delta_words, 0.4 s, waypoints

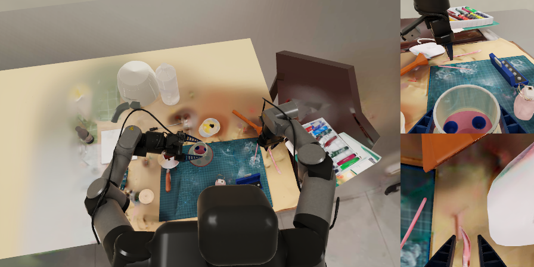R 310 1203 436, 6 99 -13, 95 -1 33, 23. L -11 1078 390, 97 24 -4, -5 1 -100, 59. Camera 1217, -1 92 39, 100 1 0

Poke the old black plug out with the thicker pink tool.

R up 1 near 1 tipaway 0 open 1 L down 2 tipaway 0 open 29
